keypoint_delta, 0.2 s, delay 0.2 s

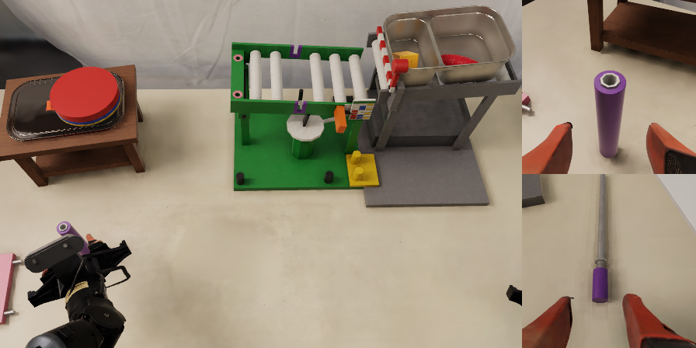R 520 793 241, 20 62 76, 97 0 -26, 38. L -323 722 276, -47 50 73, 84 0 54, 51. Camera 849, 0 86 51, 100 0 0

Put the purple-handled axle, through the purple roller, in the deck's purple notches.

R506523519510499497494499501 L487521520490501494509502505
